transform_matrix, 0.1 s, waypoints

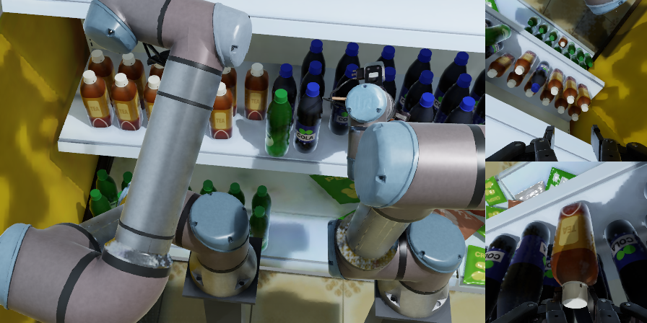R 389 -135 674, 61 -28 -74, 42 91 0, 31. L 240 384 1036, 40 27 -88, -56 83 0, 45. Camera -579 100 1792, 57 6 -82, 11 -99 0
right matrix: -0.672 0.421 0.610 0.389 0.312 0.907 -0.282 -0.135 -0.672 0.001 -0.741 0.674; gripper: 0.031
left matrix: -0.724 -0.562 0.399 0.240 -0.493 0.827 0.270 0.384 -0.482 -0.001 -0.876 1.036; gripper: 0.045

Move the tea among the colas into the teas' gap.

right matrix: -0.697 0.445 0.562 0.329 0.345 0.895 -0.281 -0.067 -0.628 -0.002 -0.778 0.723; gripper: 0.000
left matrix: -0.719 -0.567 0.402 0.240 -0.497 0.824 0.273 0.385 -0.486 -0.004 -0.874 1.036; gripper: 0.046
